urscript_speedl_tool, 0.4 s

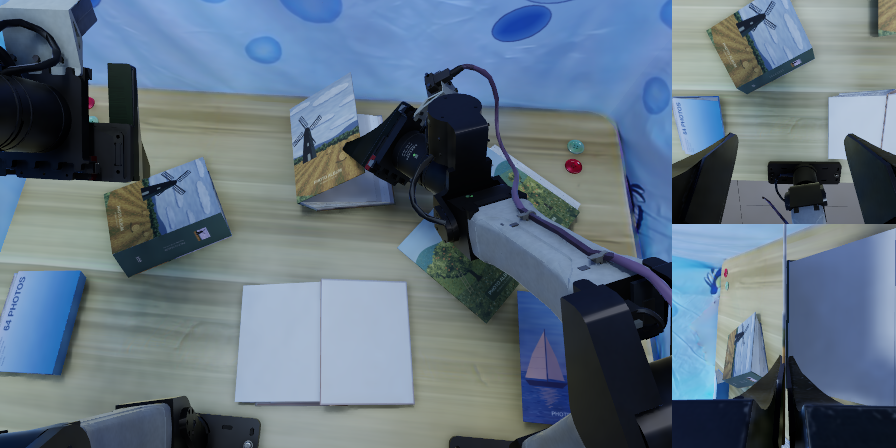R 4 601 358, -59 39 71, 60 80 6, 2. L -258 417 235, 3 88 47, 100 1 -8, 86. Camera 719, -4 93 37, 100 4 0

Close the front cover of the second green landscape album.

speedl(in_tool([-0.062, -0.039, 0.029, 0.08, -0.01, 0.07]), a=5) # right
rq_move(255) # right
speedl(in_tool([0.000, 0.000, 0.000, 0.00, 0.00, 0.00]), a=5) # left
rq_move(1) # left
